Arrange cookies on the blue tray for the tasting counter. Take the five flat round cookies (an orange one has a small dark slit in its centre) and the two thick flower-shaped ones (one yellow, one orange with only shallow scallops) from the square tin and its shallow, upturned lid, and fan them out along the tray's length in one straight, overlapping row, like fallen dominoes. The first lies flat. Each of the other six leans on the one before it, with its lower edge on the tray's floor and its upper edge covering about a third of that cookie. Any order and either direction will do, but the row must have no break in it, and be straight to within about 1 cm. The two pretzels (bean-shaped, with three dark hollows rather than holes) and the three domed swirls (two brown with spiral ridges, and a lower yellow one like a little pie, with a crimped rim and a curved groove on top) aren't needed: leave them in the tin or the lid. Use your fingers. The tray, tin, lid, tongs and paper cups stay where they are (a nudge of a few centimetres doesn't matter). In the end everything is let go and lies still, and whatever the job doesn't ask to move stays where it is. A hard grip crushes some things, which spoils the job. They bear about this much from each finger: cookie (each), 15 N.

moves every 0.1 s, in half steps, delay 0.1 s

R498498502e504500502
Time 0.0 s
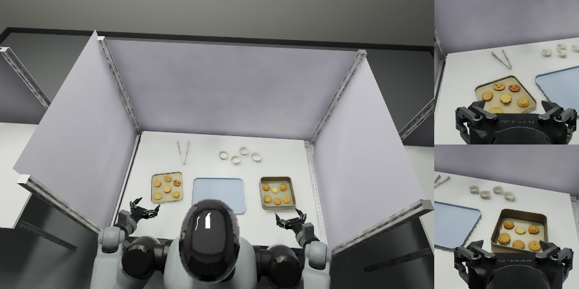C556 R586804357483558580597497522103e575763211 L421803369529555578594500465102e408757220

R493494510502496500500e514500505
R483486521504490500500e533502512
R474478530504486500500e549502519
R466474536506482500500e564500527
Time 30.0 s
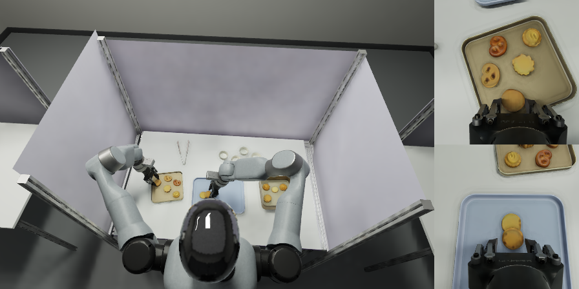C556 R492841392466594501501500600052e576709365 L413844412526596494476500403042e399699361

R544460508 L504462498
R563480509500500496500 L516476491
R575492508500500492500 L524486491500500504500
R577494508502500492500 L529492488
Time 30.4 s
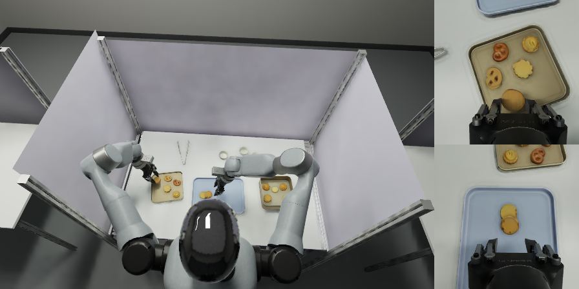C556 R501834393469595500501500600052e582702363 L414837412526596494477500403042e398693359

R546496505 L524494493
R548496505500500496500 L530498492500502504500
R562496505500498494500 L543498490500500508500
R579494512500500492500 L559496487500502506500
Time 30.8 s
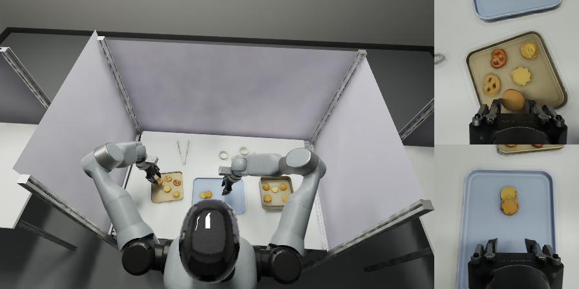C556 R512834394473596500500499600052e586698360 L419836410522597494477499403042e400690360

R554496507 L541498488
R552496507500502494500 L539498488498500504500
R567494508502500492500 L545496489500500506500
R579494510502500492500 L559494489500502506500
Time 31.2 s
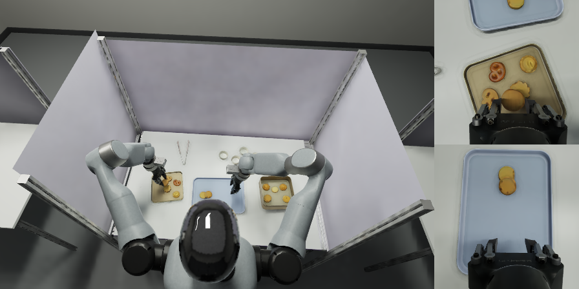C556 R525833395477597500499500600052e590695358 L428836408518598494478498403042e405687361

R552496505 L539498488
R552496505500500496500e506480492 L539498488500502504500
R564494506500500494500e507476490 L543498490500500506500
R579494510499500490500 L559496487500502506500
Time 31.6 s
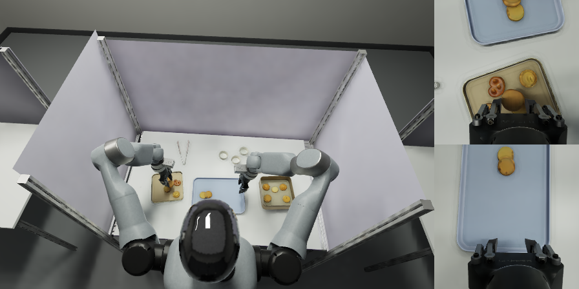C556 R536832396481598500499500600052e593691355 L436835406514599494478497403042e410685363

R553496509 L540498492
R555496511502502496500 L539498490500500504500
R567494510502500494500 L543498490500500506500
R581494510500500492500 L561496485500502506500
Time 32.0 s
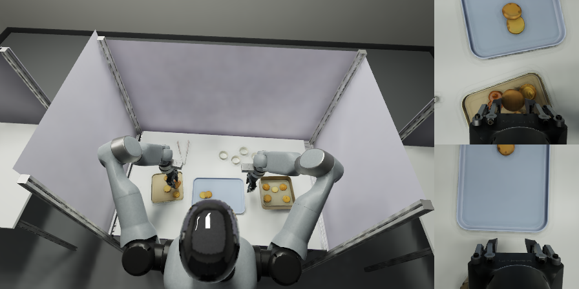C556 R548831397486599500498500600052e595689353 L444835404510599494478496402042e416683364

R553496509 L539496490
R555498509502502494500 L537496490500502504500
R567498508502500494500 L542498492502500506500
R581498510500500492500 L559496487502502506500
